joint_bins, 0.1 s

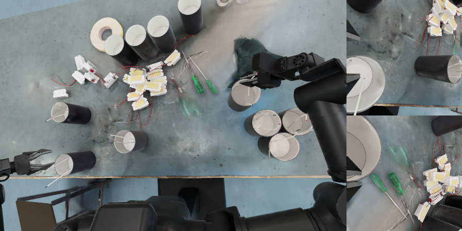R joints 72 -105 -72 -86 -47 11 75, 476 -360 205, 10 64 -77, 99 -15 1, 9. L joints 92 56 91 -105 42 -6 -87, 221 499 205, 18 -62 -76, -96 -27 -1, 47. Camera 284 -228 909, 12 20 -97, -6 -98 -21

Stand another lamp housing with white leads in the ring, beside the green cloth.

130 126 128 139 128 122 132 0 128 128 128 128 128 128 128 110
